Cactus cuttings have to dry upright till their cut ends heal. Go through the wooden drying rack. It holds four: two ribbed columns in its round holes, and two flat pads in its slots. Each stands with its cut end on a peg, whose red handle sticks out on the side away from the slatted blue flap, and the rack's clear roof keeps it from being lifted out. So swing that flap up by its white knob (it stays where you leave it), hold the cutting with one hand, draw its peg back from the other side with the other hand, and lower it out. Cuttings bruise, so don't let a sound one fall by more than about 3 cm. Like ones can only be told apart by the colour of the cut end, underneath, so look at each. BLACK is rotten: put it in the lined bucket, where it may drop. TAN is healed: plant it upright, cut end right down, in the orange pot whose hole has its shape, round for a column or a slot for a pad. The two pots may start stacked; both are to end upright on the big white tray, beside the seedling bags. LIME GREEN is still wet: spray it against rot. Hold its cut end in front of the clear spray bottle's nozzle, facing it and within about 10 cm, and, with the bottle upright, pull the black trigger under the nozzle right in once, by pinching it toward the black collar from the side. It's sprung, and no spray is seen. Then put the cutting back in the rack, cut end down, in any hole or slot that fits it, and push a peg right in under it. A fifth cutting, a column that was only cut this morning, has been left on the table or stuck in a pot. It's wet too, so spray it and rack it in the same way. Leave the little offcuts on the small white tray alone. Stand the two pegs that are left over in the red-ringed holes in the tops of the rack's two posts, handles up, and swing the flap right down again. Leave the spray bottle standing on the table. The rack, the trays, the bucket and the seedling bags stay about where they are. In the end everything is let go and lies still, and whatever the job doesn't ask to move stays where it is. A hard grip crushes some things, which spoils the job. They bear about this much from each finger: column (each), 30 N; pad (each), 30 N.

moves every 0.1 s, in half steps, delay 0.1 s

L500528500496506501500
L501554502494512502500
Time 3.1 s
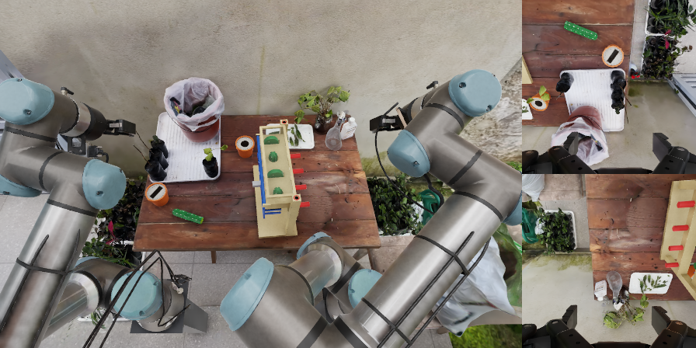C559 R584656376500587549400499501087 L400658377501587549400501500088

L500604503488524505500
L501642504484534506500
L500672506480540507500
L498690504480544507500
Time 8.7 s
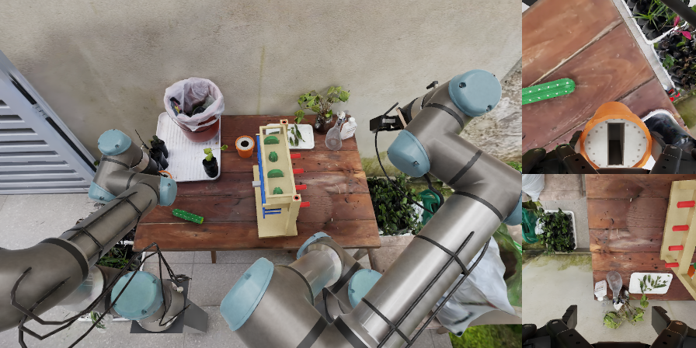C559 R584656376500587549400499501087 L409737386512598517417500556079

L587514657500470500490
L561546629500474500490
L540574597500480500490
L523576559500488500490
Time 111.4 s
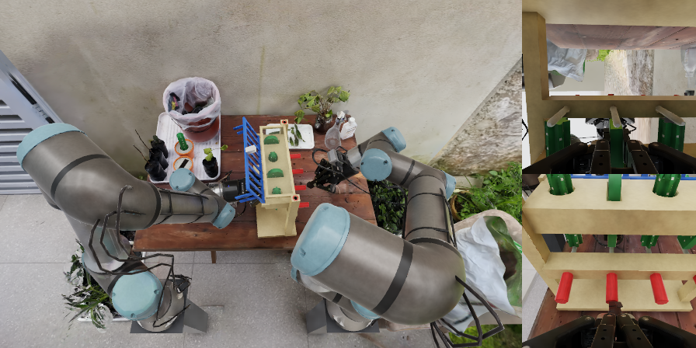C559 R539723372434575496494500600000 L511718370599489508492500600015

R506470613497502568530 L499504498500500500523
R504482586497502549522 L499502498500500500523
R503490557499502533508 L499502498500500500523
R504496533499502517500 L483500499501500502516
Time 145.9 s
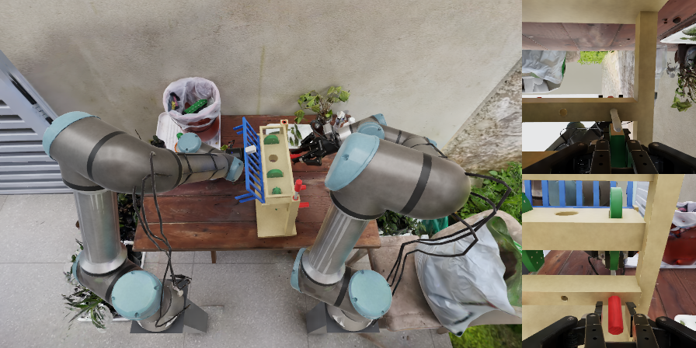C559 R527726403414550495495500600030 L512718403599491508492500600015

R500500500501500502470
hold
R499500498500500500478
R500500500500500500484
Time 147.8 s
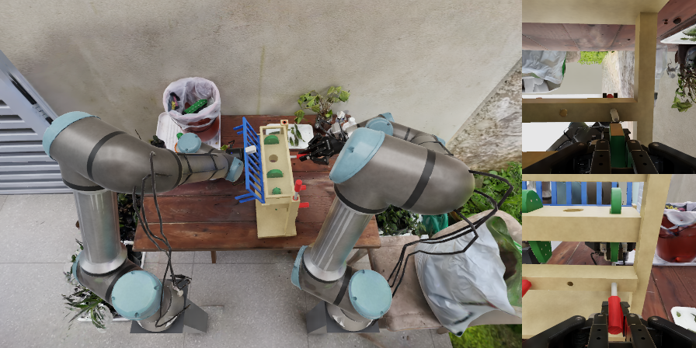C559 R536726403413550494493501600016 L512718403599491508492500600015

R548500504
R545500504
R542500504
R537500503
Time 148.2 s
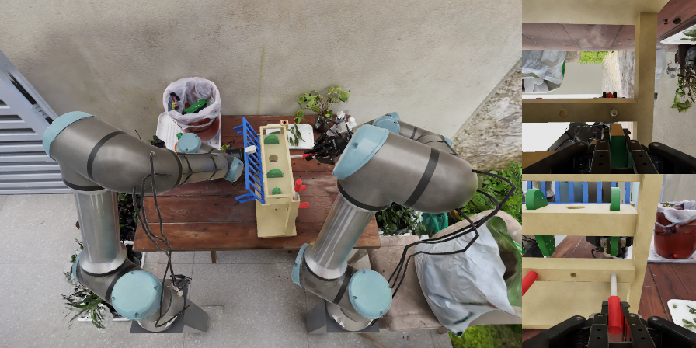C559 R540726404413550494493501600016 L512718403599491508492500600015

R532500504
R529500504
R528500502
R525500502502498499490
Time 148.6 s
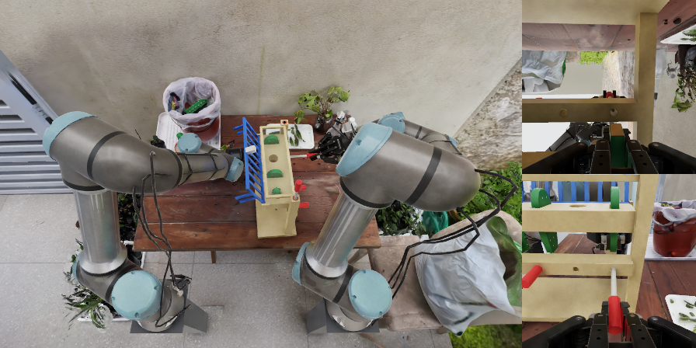C559 R544726404413550494493501600016 L512718403599491508492500600015

R523500502
R523500502
R520500502
R518500503
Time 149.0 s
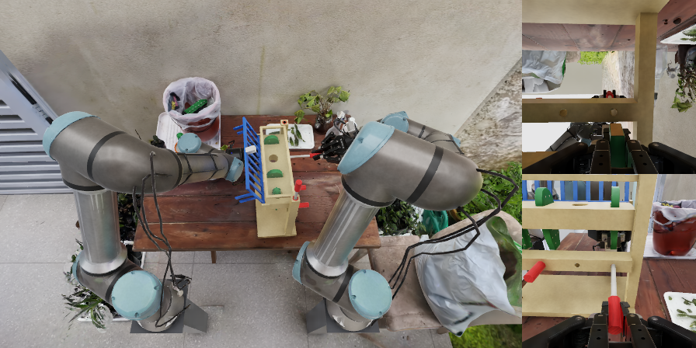C559 R547726404414550493492500600016 L512718403599491508492500600015

R517500501
R514500501
R514500501
R511500501
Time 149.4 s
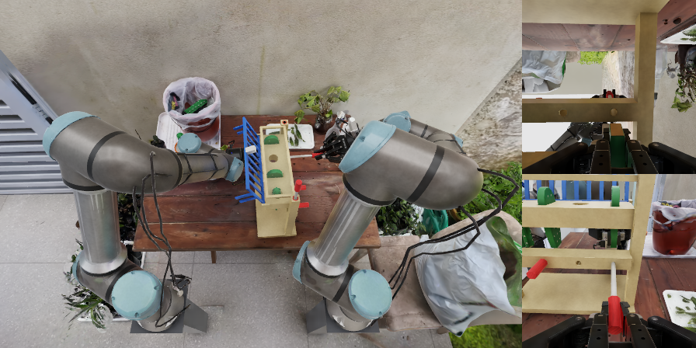C559 R549726404414550493492500600016 L512718403599491508492500600015

R511500501
R511500501
R511500501
R511500501
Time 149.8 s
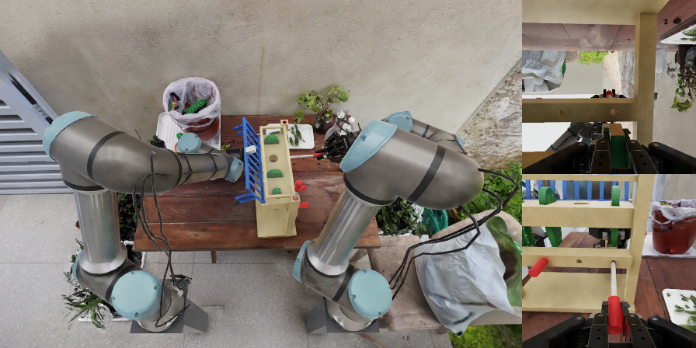C559 R550726404414550493492500600016 L512718403599491508492500600015

R511500501
R510500502
R510500502
R510500502
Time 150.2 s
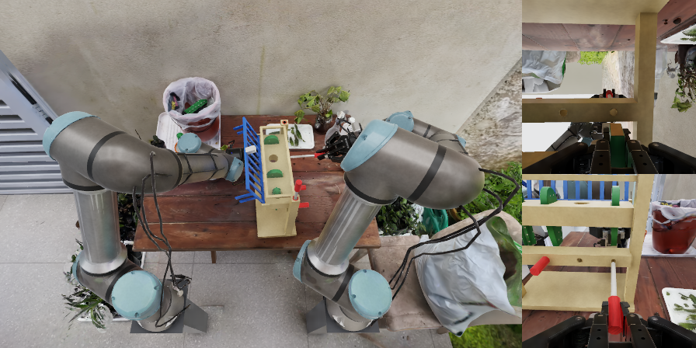C559 R551726404414550493492500600016 L512718403599491508492500600015

R510500502
R508500501
R508500501
R506500500
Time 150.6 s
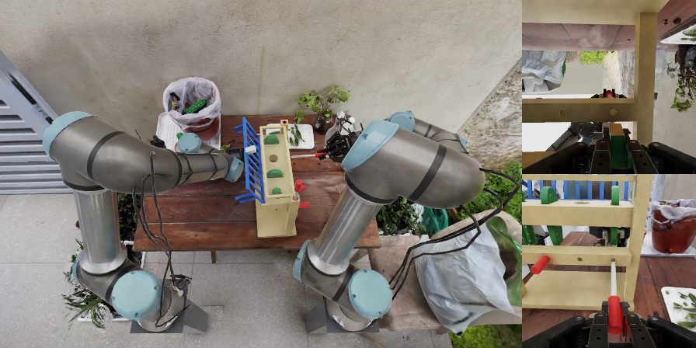C559 R552726404414550493492500600016 L512718403599491508492500600015

R504500502
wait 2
R523480502500500497490 L497524500498500507500
R539460503499500493490 L493548501497500515500
R533410509502500472490 L484572500496498527500
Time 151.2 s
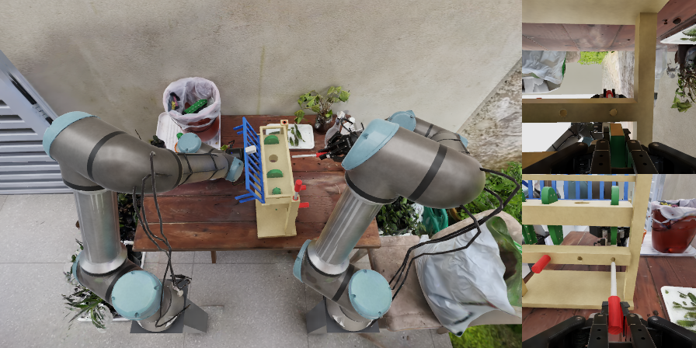C559 R553725405414550493492500600016 L512719403599492508492500600015

R521364516503502451490 L476588499495498538500
R502326522504502434490 L475596498494496546500
R488304526505502422490 L479600497494494549500
R479292528507504415490 L485578497495496541500
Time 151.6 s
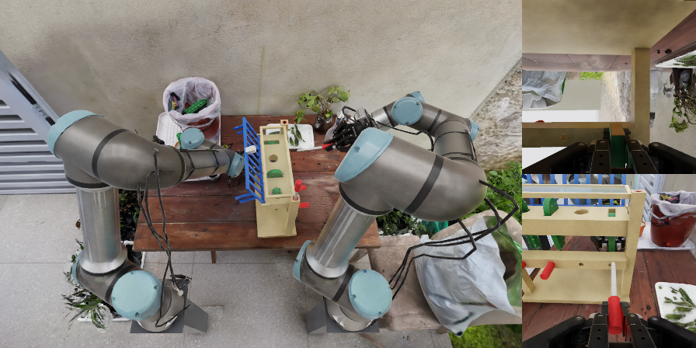C559 R556712406424564493492501600016 L510728403599506509491500600015

R473284527508504413490 L490554498498498528500
R455288527510504403490 L484532487497482515500
R438292526511504394490 L475518477498464507500
R401318523510502382490 L444510455500458503500
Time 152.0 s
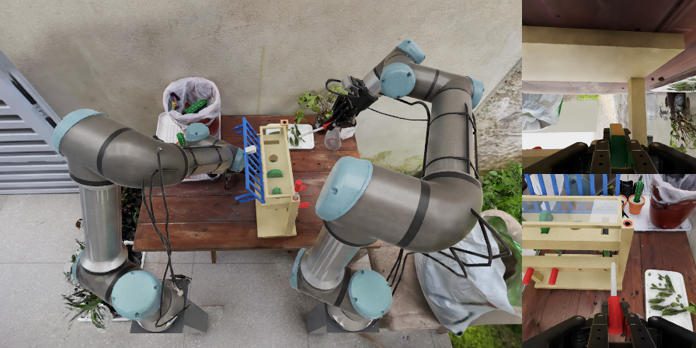C559 R553688410452588495493502600016 L508736402597520513487500599015

R370340520510502372490 L416502437500458500500
R341370519510502366490 L389498418500472497500
R321394517511500363490 L371496405502488496500
R336420512512500383490 L358492390500512494500
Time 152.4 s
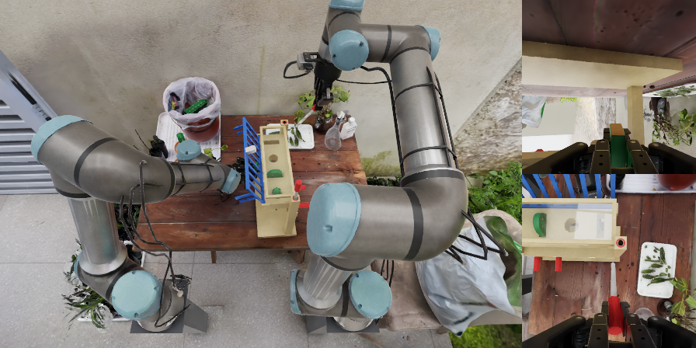C559 R540669412502600496494504600016 L500737396594520528471500596015

R356438511512498402490 L352490379500534494500
R399458507510496434490 L359460381500544494500
R436474504508498460490 L365430386500550494500
R463486502505498478490 L397384414500538494500
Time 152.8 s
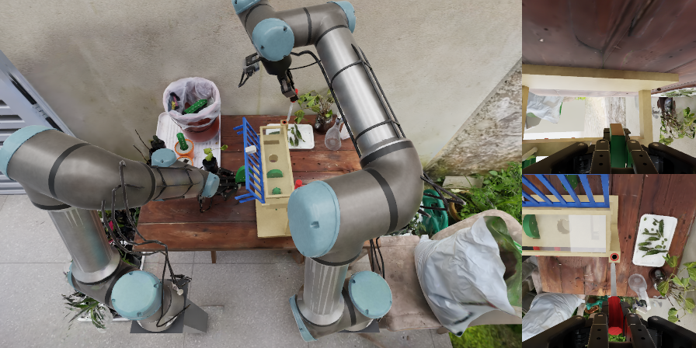C559 R523661413544590499496503600016 L482736383596519519481500598015

R480494501502498490490 L426346442501526492500
R490496501 L450316466501514492500
R494498500 L468302480501508492500
L478326490500504494500
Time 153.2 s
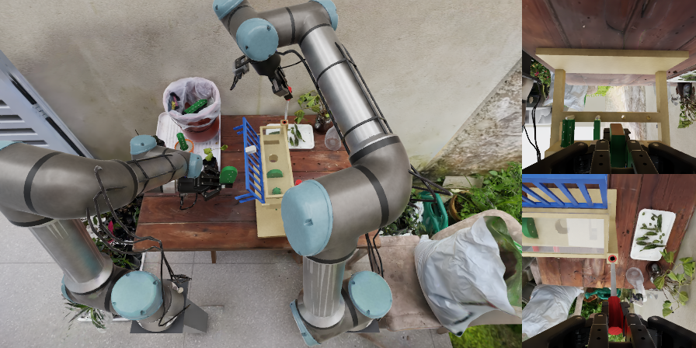C559 R519659414550587501495502600016 L472720375599516506494500600015

L485354492
L491400495
L495438497
L497466497
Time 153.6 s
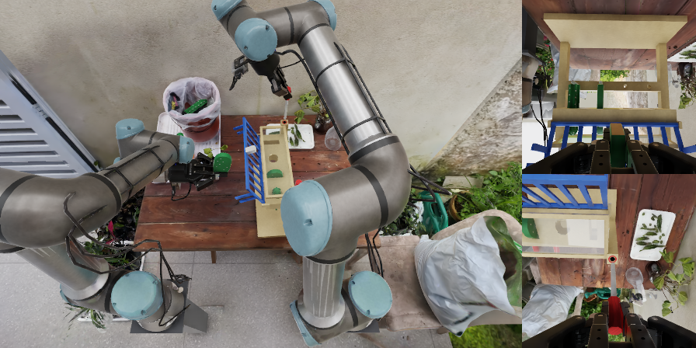C559 R519659414550587501495502600016 L470702374599514505495500600015

L499482498
L499490498
L499494498
hold
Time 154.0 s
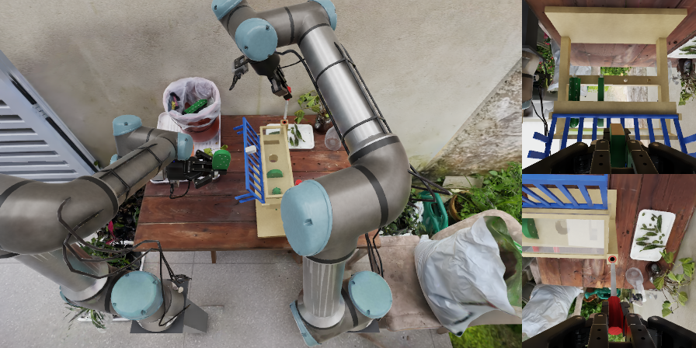C559 R519659414550587501495502600016 L470698374599514505495500600015

hold
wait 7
R503510500
R504520499
R504520499
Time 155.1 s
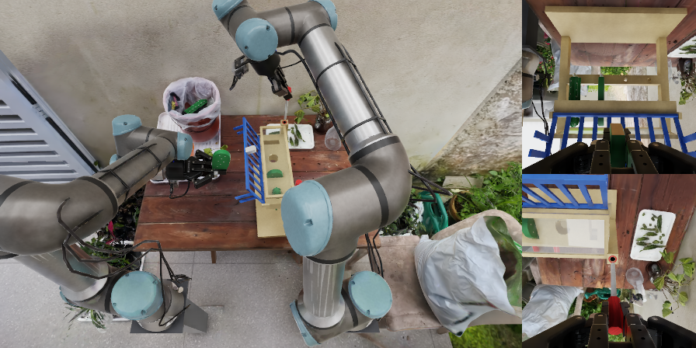C559 R519660414550587501495502600016 L470698373599514505495500600015

R503516500
R503522500
R503530500
R501552502
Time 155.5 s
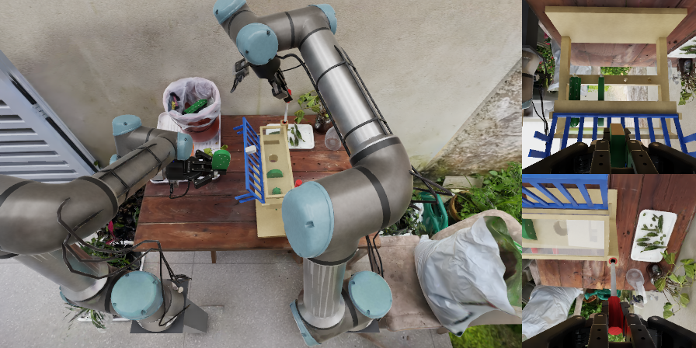C559 R519662413550587501495502600016 L470698373599514505495500600015

R501572502
R501562502
R503546500
R503526500502500499526
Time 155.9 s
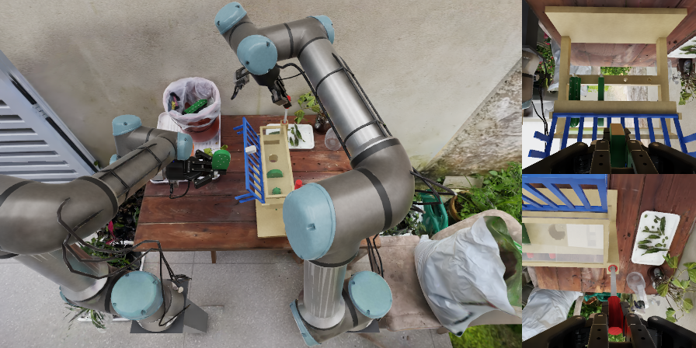C559 R519669414550587501495502600016 L470698373599514505495500600015

R503514500502500499526
R501506502500500500526
R500502500500500500526
R500502500500500500524
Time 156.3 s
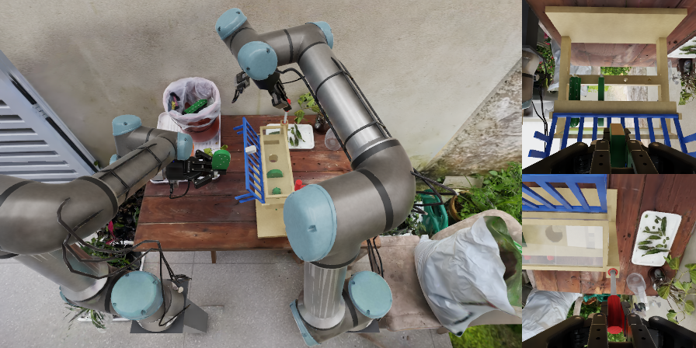C559 R520671414550587501495501600026 L470698373599514505495500600015

R500500500500500500509
hold
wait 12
R490480501 L501472502500500506500
R482458500 L503444503499500511500
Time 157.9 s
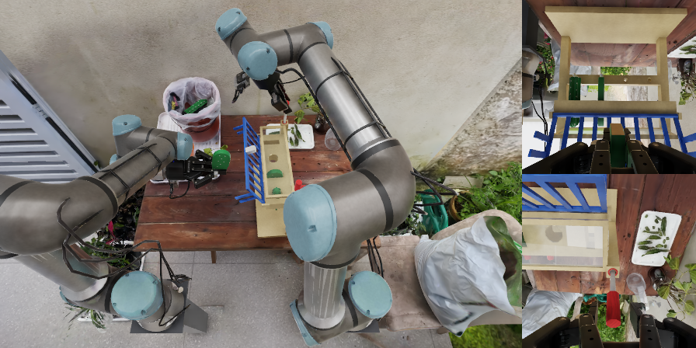C559 R520671414550587501495501600042 L470698373599514505495500600015

R481420490499502511500 L505392506500500521500
R482390481498502523500 L506350508499500530500
R527384457498502554500 L521322509498500538500
R568384435496500582500 L533306509498500544500
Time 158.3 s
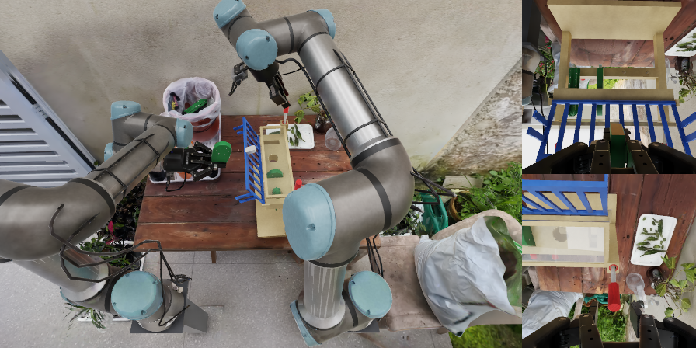C559 R518663413546589501495501600042 L471687375598521505495500600015

R584388401497500612500 L580338508497500552500
R585396374497500633500 L621374508496500558500
R537410349498500638500 L660424507498500559500
R489420332499500639500 L685460506498500559500
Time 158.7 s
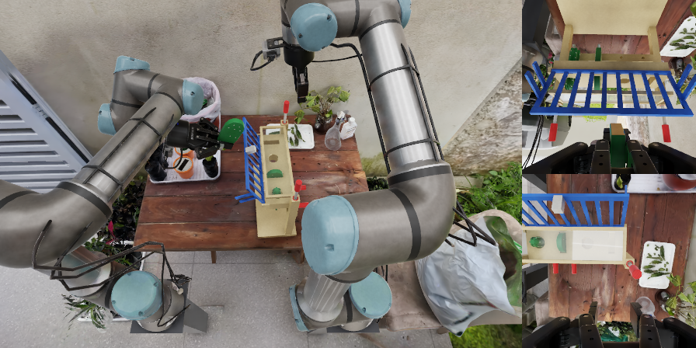C559 R527650402506600497495503600042 L479667376591541505495501600015

R461436350501502617500 L670486506498500551500
R449450373502502595500 L647498504498500541500
R459466417501502564500 L601502502499500527500
R472480451501502538500 L562504500499500517500
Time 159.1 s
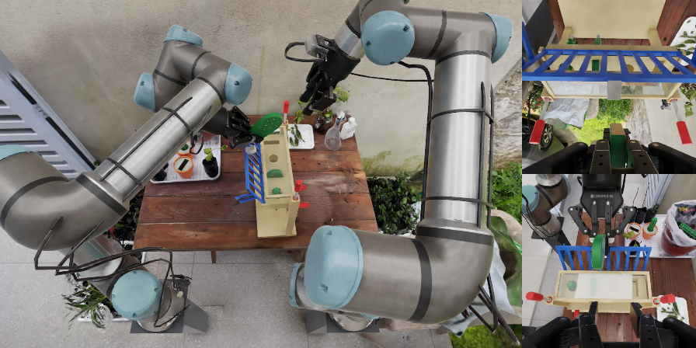C559 R525642383457590496494502600042 L499664377580560504495500600015

R484490474501502520500 L534504500501500510500
R493496488501502510500 L516504500
R496500495 L508504501
R499500498 L504504502
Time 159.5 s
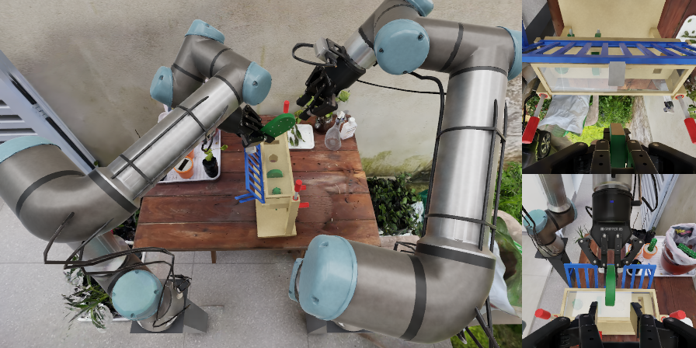C559 R522640378446584497495500600042 L505664377577564504495500600015

hold
hold
hold
hold
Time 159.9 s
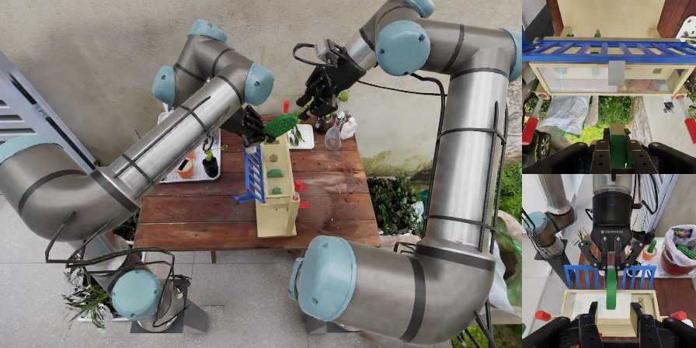C559 R522640378446584497495500600042 L506664377576564504495500600015

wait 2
R494510500
R486518499
R473532496
R462544495
R454552494
R448558494
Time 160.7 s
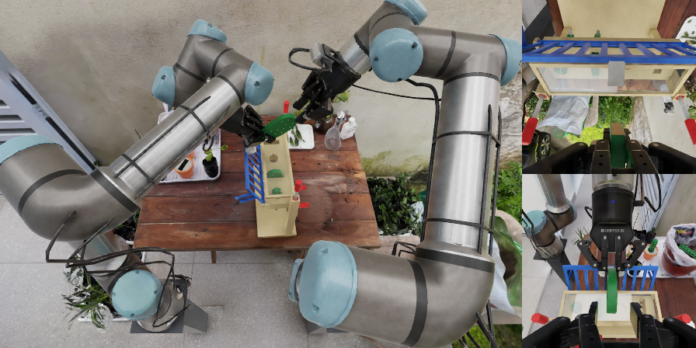C559 R520643378446584497495500600042 L505664378576564504495500600015

R454552494
R459544495
R473530496
R483518499
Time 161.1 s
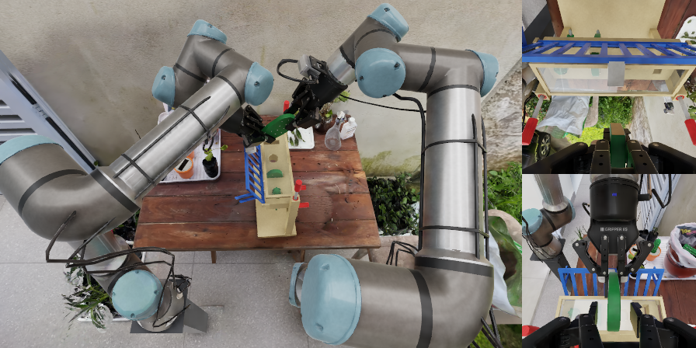C559 R514650377446584497495500600042 L505664378576564504495500600015

R490510498500500500473
R494504500500500500473
R497502500500500500473
hold
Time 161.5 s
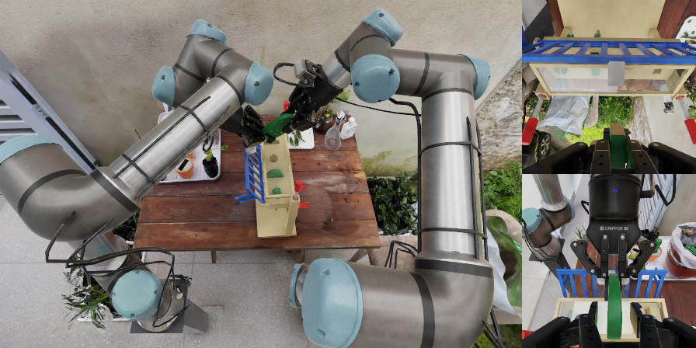C559 R513651377446584497495500600038 L505664378577564504495500600015

R499500498500500500480
R499500498500500500495
hold
hold
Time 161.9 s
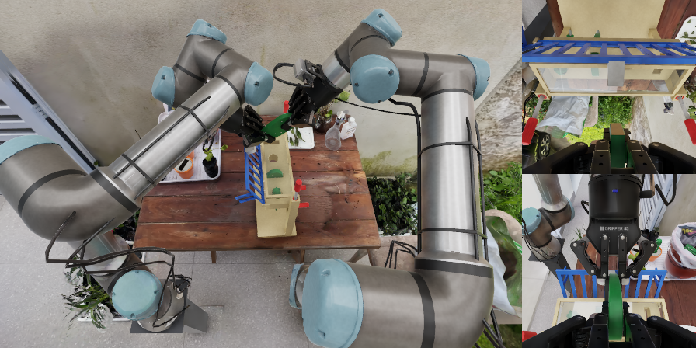C559 R513651377446584497495500600015 L505664378576564504495500600015

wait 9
L502500499500500500540
L502500499500500500540
L502500499500500500540
L502500499500500500540
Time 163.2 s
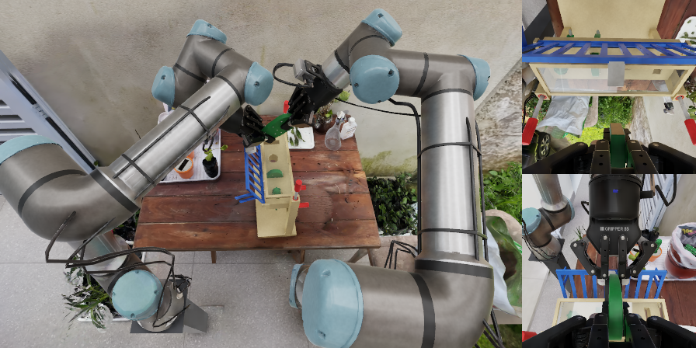C559 R512651377446584497495500600015 L505664378576564504495500600019

L500500500500500500540
L500500500500500500525
L500500500500500500510
L500500500500500500509
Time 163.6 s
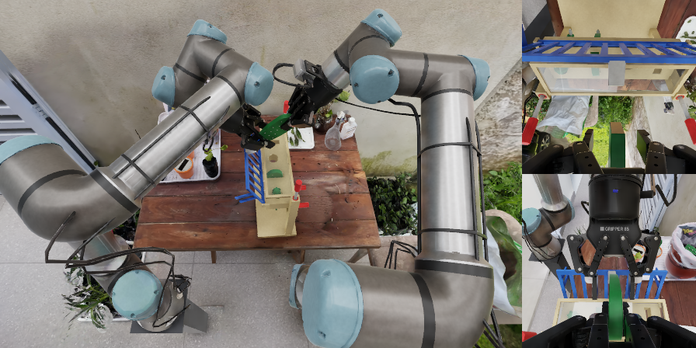C559 R512651377446584497495501600015 L506664377576564504495500600057

L500500500500500500506
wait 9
R513482503 L487490500
R524464504 L476480499
R535440533500494494500 L463470497
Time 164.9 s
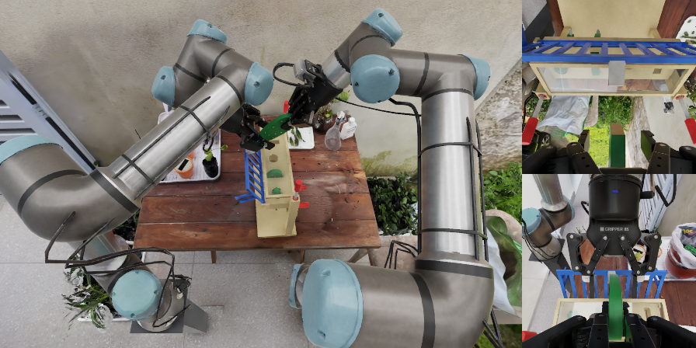C559 R513651377446584497495500600015 L505664377576564504495500600064

R546422564501488489500 L456462498
R537424607503480479500 L452466499499500508500
R529434643504474471500 L451474497499500517500
R515452667506468466500 L465508498497500539500
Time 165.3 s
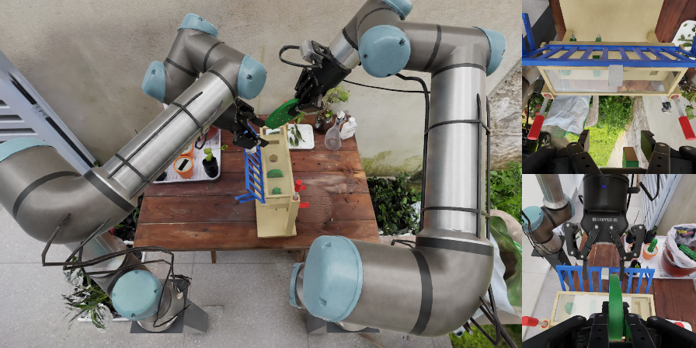C559 R517642384450586496491500600015 L501660377576565504495500600064

R505466684508464462500 L477540501495500562500
R494490693508460462500 L490570501494500580500
R486512695509458461500 L497586500493500592500
R479538693509454464500 L502592499496502598500
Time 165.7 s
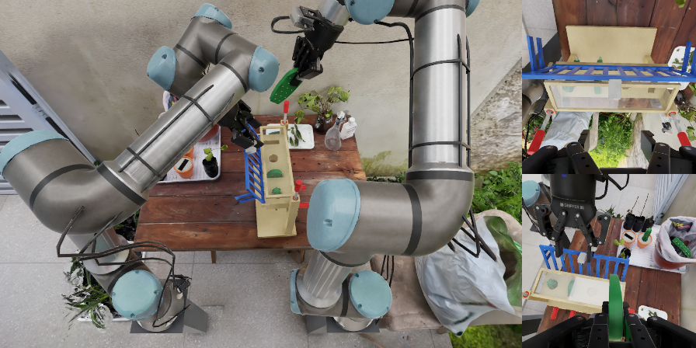C559 R519637405464593492477499597015 L497664377560580503494501600064

R472558688510452465500 L503596500495502600500
R473562658510458471500 L473588499496502579500
R476558630509464477500 L443578498498502557500
R484542587506476485500 L414576497500502513500
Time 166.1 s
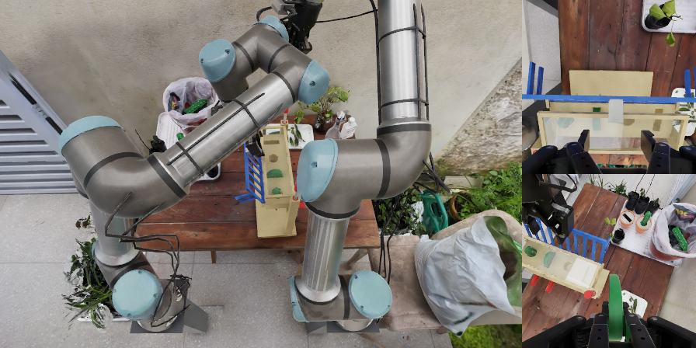C559 R516642428479597491459500591015 L497675377525597501494501600064

R490528553504484492500 L394578495502500477500
R495516528502492496500 L391592495503500448500
R497510513 L396604494503500429500
R498506507 L417622494506500420500
